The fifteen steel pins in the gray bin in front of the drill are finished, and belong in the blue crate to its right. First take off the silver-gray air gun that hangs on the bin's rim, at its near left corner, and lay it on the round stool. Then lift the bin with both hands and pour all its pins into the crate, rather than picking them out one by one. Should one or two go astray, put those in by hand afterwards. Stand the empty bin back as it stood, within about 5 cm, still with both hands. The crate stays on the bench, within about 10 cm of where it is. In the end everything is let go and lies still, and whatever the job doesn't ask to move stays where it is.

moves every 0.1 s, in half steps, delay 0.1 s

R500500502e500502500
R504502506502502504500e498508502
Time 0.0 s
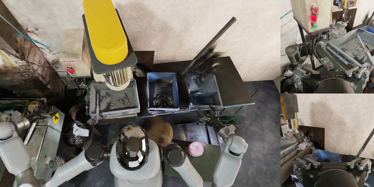C562 R606736351462526589592500540102e601754210 L347739351540557572588499452102e364723226

R507508511503506508500e494516504
R509512517505508512500e490524503
R508516523507508517500e487532507
R508520529508510521500e487540511
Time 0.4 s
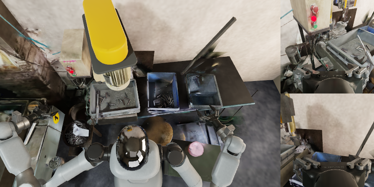C562 R608738354464521591593505536102e600757211 L347739351540557572588499452102e364723226

R509524533508512527500e483548515
R505528539508512529500e480554518
R500534546507514533500e478560524
R494538554507514537500e476564528
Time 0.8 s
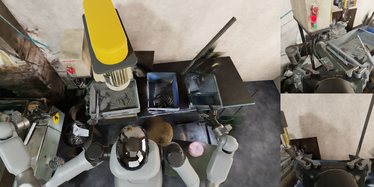C562 R610743361470510595594521528102e597767214 L347739351540557572588499452102e364723226

R483544561507512539500e473568536
R472546568507508543500e472570544
R456548575504506545500e470572552
R439550581500504546500e467572558
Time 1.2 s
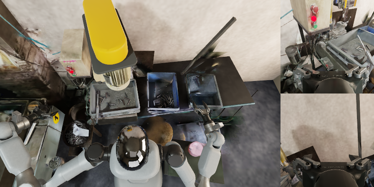C562 R607752374477499597587545521102e591780222 L347739351540557572588499452102e364723226

R417546586498500548500e467572566
R394540590496496546500e466570573
R368534592494490546500e465566581
R342522590490484543500e465562589
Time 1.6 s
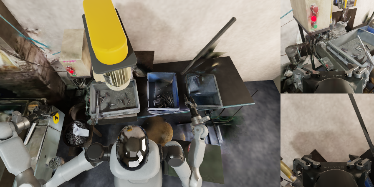C562 R591763392479495598567572518102e585794235 L347739351540557572588499452102e364723226

R317512583489480541500e462556597
R293496574489474537500e462550601
R273484558487468531500e463542607
R260468537486462525500e463534611
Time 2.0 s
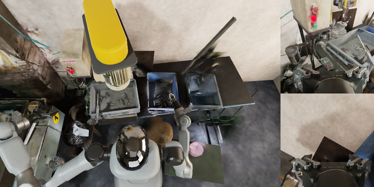C562 R554766408467498594542589517102e577804254 L347739351540557572588499452102e364723226

R248458512486458519500e463524611
R246452485489456511500e463516611
R248450460490454503500e463508609
R257450432490452497500e465500610
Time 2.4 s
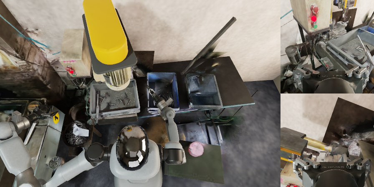C562 R505761409442503581527595516102e570809275 L347739351540557572588499452102e364723226

R273454409493452491500e465492608
R292464391495454486500e468486600
R315476379499456482500e468480596
R340488371502458478500e471476588
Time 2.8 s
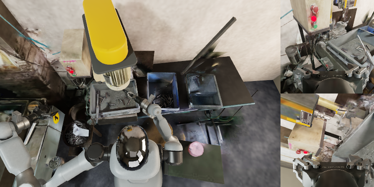C562 R461754390420514558529594519102e563807296 L347739351540557572588499452102e364723226

R366502369502462474500e471474582
R390510371504466472500e472470576
R413518381506468474500e477470566
R434524392508472475500e479472559
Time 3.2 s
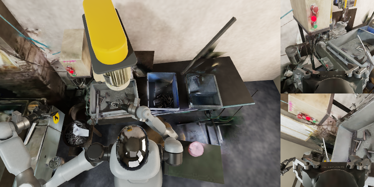C562 R436756365411529536540587528102e558802312 L347739351540557572588499452102e364723226

R453528408508476477500e482472551
R464524421508480479500e484476543
R477522442507486483500e485480533
R485516457505490488500e490486523
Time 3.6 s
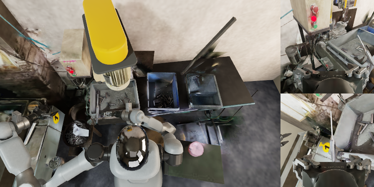C562 R427763346413543524549577540102e555797321 L347739351540557572588499452102e364723226

R492510473503494492500e495492512
R497502490e498496506
R498498496
hold
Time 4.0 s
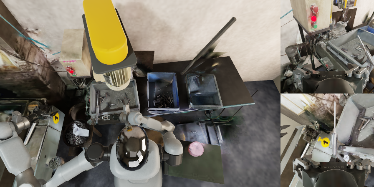C562 R426764343414546522551575542102e553796324 L347739351540557572588499452102e364723226

hold
hold
R494506504500500500460
R487512507500500500460
R475524512500500500460e524478528
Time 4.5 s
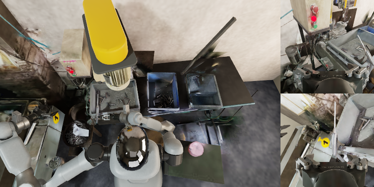C562 R425765344414546522551575542083e554795324 L347739351540557572588499452102e364723226

R467532513500500500470e527468536
R464542525502502498482
R456544523500502498492
R455538516e496476528
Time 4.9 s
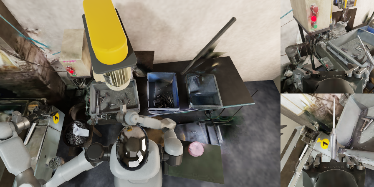C562 R418770347414545523550575543045e556792329 L347739351540557572588499452102e364723226

R459530511e499468536
R475522514502500498492
R483516509500500498492
R490506503500500500460e506476523
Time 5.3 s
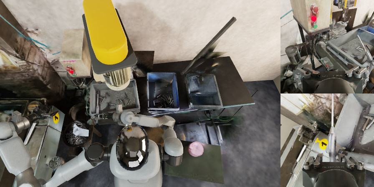C562 R411775349414545523551575542040e555788333 L347739351540557572588499452102e364723226

R494502502500500500462e514470529
R500504504502500500474
R502504504500500500481
R502502504500500500481
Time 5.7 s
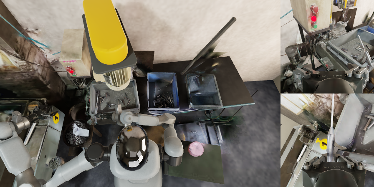C562 R410775349414545523550575543019e555785336 L347739351540557572588499452102e364723226

R502502504500502500481
R502502504
hold
hold
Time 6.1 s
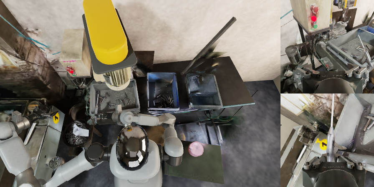C562 R410775349414545523550575543019e556784337 L347739351540557572588499452102e364723226

hold
R502492500
R502480500
R508456499500498498490e501460534
R512430495e504444546
R539414495510494501490
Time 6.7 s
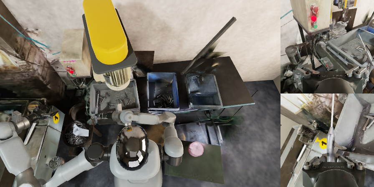C562 R412772349414547522552575541019e557781339 L347739351540557572588499452102e364723226

R563418487512488501490
R596432480516480503490
R620448478520472506490e652454482
R632472477521468508490e683454451
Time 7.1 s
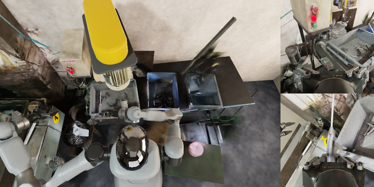C562 R426759345412545515545571553019e570773341 L347739351540557572588499452102e364723226

R636486481523468508490
R626502482519472508490
R614508485517476507490e640442405
R604516484514480505490e633398414
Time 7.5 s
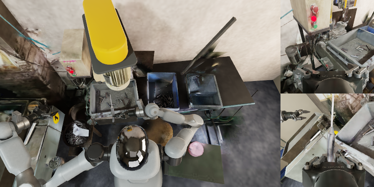C562 R454757339407537498524564573019e605763324 L347739351540557572588499452102e364723226

R601526488516482501490
R605536486516484501490
R614544485516484501490e575430388
R617558487516490499490
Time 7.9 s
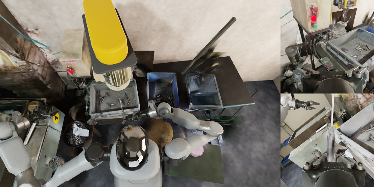C562 R473762336407536491513555582019e624748307 L347739351540557572588499452102e364723226

R617570489518494497490
R611582487517502493490
R605592490517508491490
R595598488517512489490
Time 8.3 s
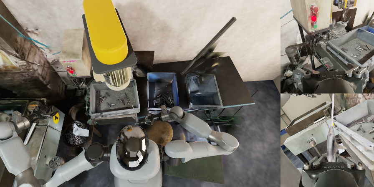C562 R496777335408540494512542590019e633735283 L347739351540557572588499452102e364723226

R587606489517514487490
R581612491517516485490
R577616492519518484490
R571620494520520478490
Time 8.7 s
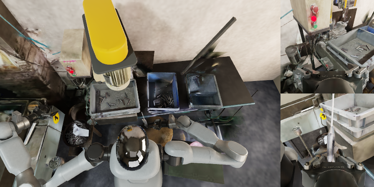C562 R516802334414550513527523593019e635723268 L347739351540557572588499452102e364723226

R565622493520518476490
R559620495522514472490
R556624497525512468490
R546618500525508466490
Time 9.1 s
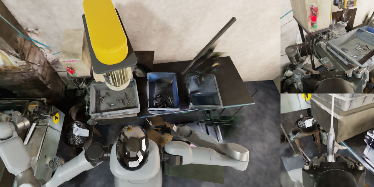C562 R528824335427562531540501592019e635720267 L347739351540557572588499452102e364723226

R538616497523506464490
R534610503525502462490
R530608500523498460490
R528606504523496458490
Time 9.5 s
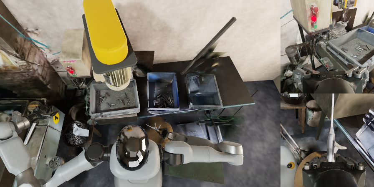C562 R539848337449572546539471588019e635730273 L347739351540557572588499452102e364723226

R524608504523494458490
R520612506523492458490
R522616506524492456490
R519620508521492458490
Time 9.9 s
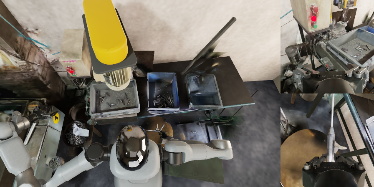C562 R546870339471576559522445581019e631749280 L347739351540557572588499452102e364723226

R515624507519492459490
R513626511517492463490
R511628511515492465490
R511618513512494473490
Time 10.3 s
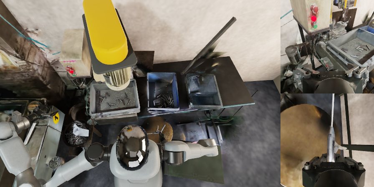C562 R550894341489573568500432573019e620772286 L347739351540557572588499452102e364723226

R507610513510494481490
R505586510507496489490
R503566508503498492490
R500546506
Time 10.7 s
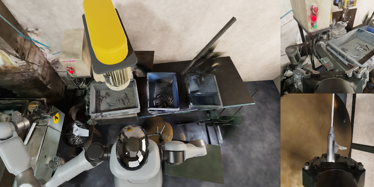C562 R552914343496570572489429569019e608786287 L347739351540557572588499452102e364723226

R498536506
R496520504
R496506504
R494498505
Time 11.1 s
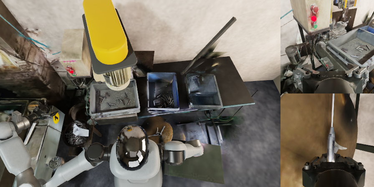C562 R553920343497570571488429569019e604790287 L347739351540557572588499452102e364723226

R494498505
R494498504
R494498504
R496498504
hold
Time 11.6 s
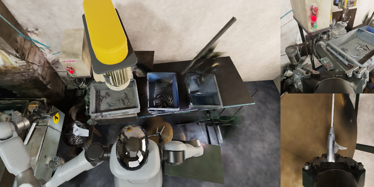C562 R552920343496570572488429569019e604790288 L347739351540557572588499452102e364723226

hold
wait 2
R500494506502500500527
R497486512502500500527
R500478504500500500524
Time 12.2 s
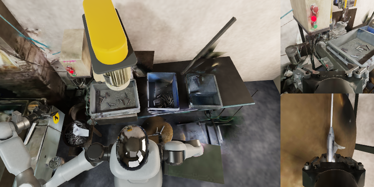C562 R551919344496569572488428568030e604790288 L347739351540557572588499452102e364723226

R503474492498500500508
R500456476496498506500
R494438469495496510500
R488410473492494521500
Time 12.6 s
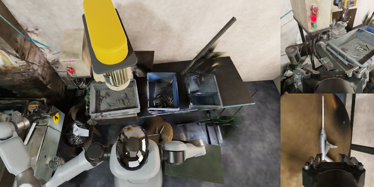C562 R551911343494569572489428569045e609784288 L347739351540557572588499452102e364723226

R478388476489492531500
R475370492487488539500
R466366497482486545500
R469366514482486547500
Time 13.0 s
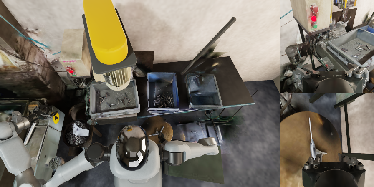C562 R545889340471571564501433574045e623765287 L347739351540557572588499452102e364723226

R466368521484486547500
R465370531484486547500 L508504501500502500460
R465370539482486545500 L514508503502502500460
R466372547483486541500 L528514506504506502460
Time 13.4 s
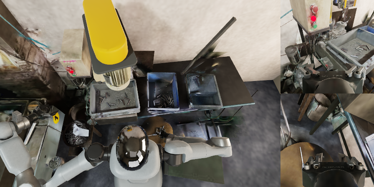C562 R536863343441563550514447584045e632745283 L347739351540557572588499452083e364723226

R464372551483486537500 L536518507504508502477
R461374557483486531500 L552524508504512502489
R461376561486486525500 L559528509504514502500
R460378567487486517500 L571534510504518504500
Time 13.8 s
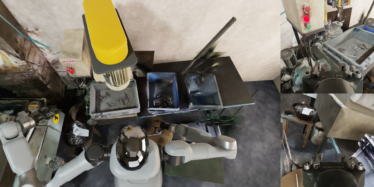C562 R527837353422552535517464592045e634737281 L355743352543556571585502447051e365725225

R460380567485486511500 L577536510506520504500
R456380575488486503500 L582538509504522502500
R458386577488486497500 L580538506504522502500
R457388583491484491500 L582536507502524504500
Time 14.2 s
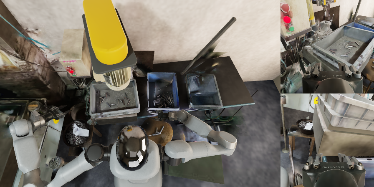C562 R519814365416551520510477597045e633737288 L369751354551555566576506436051e365728224

R457392587491484485500 L582534505502526504500
R454394595491486481500 L582534503500528504500
R452398598492486479500 L580536500500530504500
R449404604492488479500 L582536499498532504500
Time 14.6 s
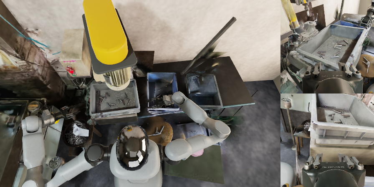C562 R510794381421562506497486599045e626737308 L385757355561556556563509423051e363728228

R449412610492490477500 L581536496496530504500e479508538
R445424614494492479500 L581536494496532504500e479508542
R440434618495494484500 L581532494498532502500
R434454617493496489500 L579534492498532502500
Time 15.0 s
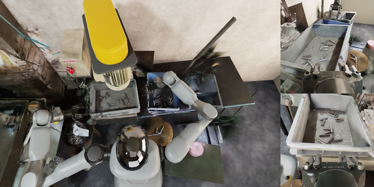C562 R499777402431573496487492599045e607730336 L401764355570559541545509411051e359729236

R428466619495500494500e362442593 L579534490498532504500
R421490610e364456573 L573534492496530504500
R422504600498504498500 L567530493498526502500
R428516572 L555528494500520502500
